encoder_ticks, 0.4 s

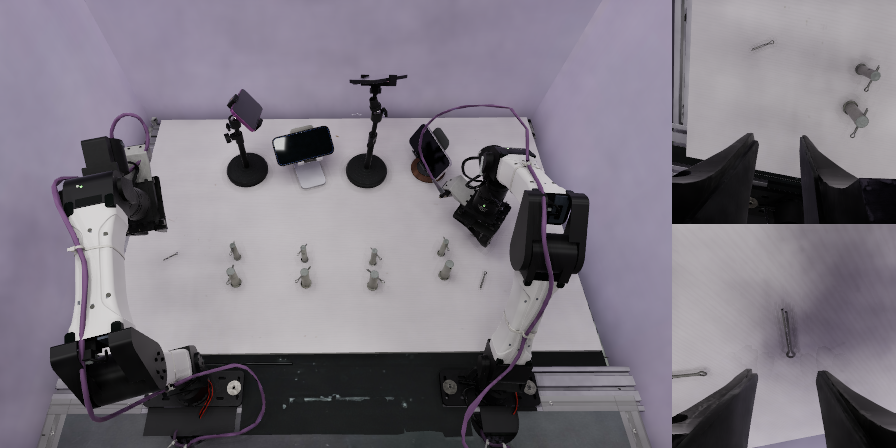R joints -4 116 86 -60 0 -56, 352 -359 35, -1 0 -100, 79 -61 -1, 43. L joints 15 74 79 -66 2 3, 266 372 222, 49 10 -87, 21 -98 0, 30. Camera -183 13 960, 52 0 -85, 0 -100 0
2007,3373,3026,1360,2052,1407,43,2217,2890,2947,1302,2069,2079,30

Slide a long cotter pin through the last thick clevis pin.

2008,3376,3024,1365,2057,1406,44,2217,2890,2947,1302,2069,2079,30
